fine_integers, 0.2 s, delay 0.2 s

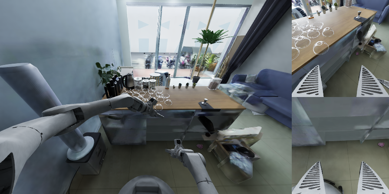R 436 -232 -193, 50 -1 -87, -2 -100 0, 119. L 618 -84 101, 48 -52 -70, -73 -68 1, 119. Base. Camera 50 23 657, 84 1 -55, 2 -100 1
43597,-23185,-19295,30281,-334,8111,11909,61790,-8359,10106,24242,-10552,10053,11909,0,0,0

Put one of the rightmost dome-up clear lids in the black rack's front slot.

43604,-23187,-19298,30281,-335,8110,11909,61811,-8339,10101,24248,-10552,10058,11909,1867,-789,-16
